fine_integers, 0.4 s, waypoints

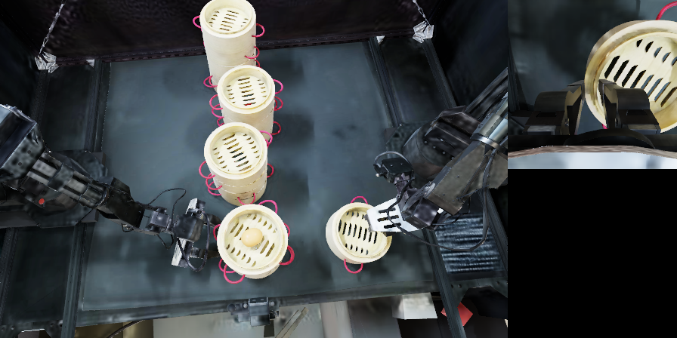R -178 -295 88, 1 2 -100, -9 100 2, 12. L -174 68 27, -26 -82 -50, 95 -30 0, 42. Camera -290 -3 778, 37 -2 -93, -8 -100 -2
-17838,-29465,8826,-1350,31274,338,1250,-17414,6802,2710,18592,13677,-10697,4202

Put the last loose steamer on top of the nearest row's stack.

-18284,-21820,23049,-1540,31435,499,0,-17424,6802,2692,18582,13698,-10704,0
